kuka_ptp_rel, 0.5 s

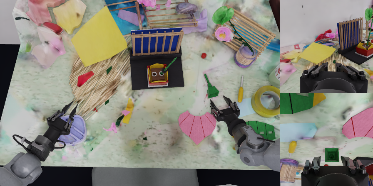R joints 11 19 -110 107 -97 -28 -32, 441 -317 42, 78 12 -61, -15 99 -1, 57. L joints 23 -11 61 -104 -50 -27 -11, 452 246 151, 80 -53 -29, -58 -80 -13, 21. Camera 124 37 1326, 28 -3 -96, -11 -99 0

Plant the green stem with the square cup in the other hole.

R: PTP_REL {A1 -2.39, A2 1.44, A3 4.03, A4 -3.05, A5 2.18, A6 2.26, A7 3.26}
R: GRIP(57.7)
L: PTP_REL {A1 0.00, A2 0.03, A3 0.01, A4 0.03, A5 0.01, A6 -0.06, A7 0.00}
L: GRIP(22.0)
